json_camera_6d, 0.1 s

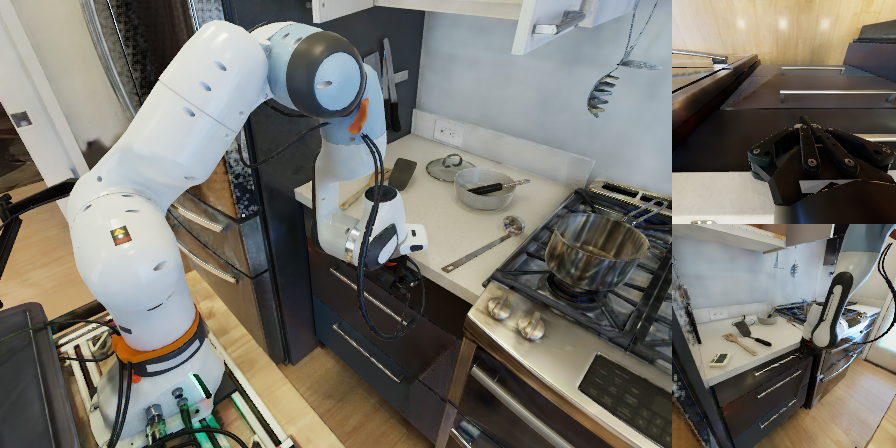R 167 165 1032, 21 67 71, -68 -42 60, 0. Camera 652, -3 -80 -60
{"arm": {"position": [0.167, 0.165, 1.032], "rotation": [-0.698, 0.613, -0.369, -0.683, -0.418, 0.599], "gripper": 0.000}}

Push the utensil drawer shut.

{"arm": {"position": [0.141, 0.172, 1.006], "rotation": [-0.698, 0.615, -0.368, -0.684, -0.417, 0.599], "gripper": 0.000}}
